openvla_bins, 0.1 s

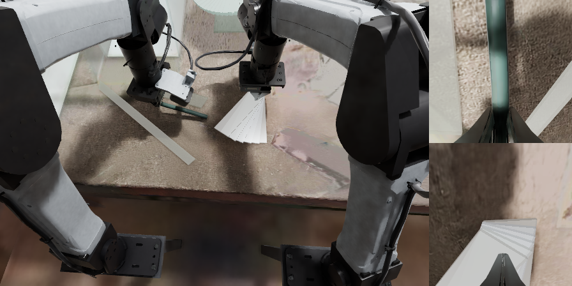R 109 -125 583, 2 38 92, 100 3 -4, 0. L -144 -108 567, -1 40 92, -24 89 -39, 12. Camera 525, -3 -39 -92

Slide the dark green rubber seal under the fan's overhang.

128 128 128 128 128 128 0 128 129 131 129 132 136 19
